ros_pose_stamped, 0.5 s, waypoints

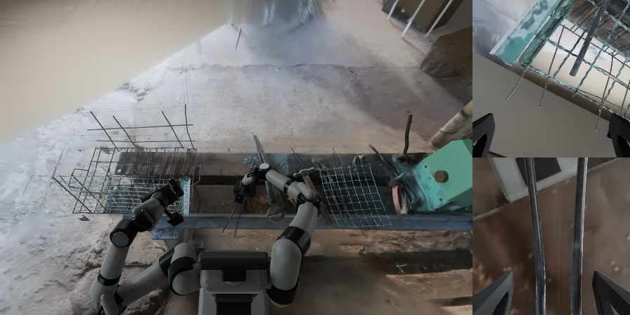R 401 -48 24, -32 11 -94, 38 92 -2, 60. L 280 246 405, 78 1 -63, -32 86 -39, 89. Camera -123 4 1231, 54 -1 -84, 0 -100 1
right_pose: {position: {x: 0.4008, y: -0.0477, z: 0.0243}, orientation: {x: -0.194, y: -0.966, z: -0.024, w: 0.168}}
right_gripper: {position: 0.0605}
left_pose: {position: {x: 0.2803, y: 0.2463, z: 0.4046}, orientation: {x: -0.240, y: 0.869, z: -0.112, w: 0.417}}
left_gripper: {position: 0.0889}

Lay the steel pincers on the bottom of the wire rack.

right_pose: {position: {x: 0.4013, y: -0.0470, z: 0.0096}, orientation: {x: -0.194, y: -0.966, z: -0.029, w: 0.171}}
right_gripper: {position: 0.0618}
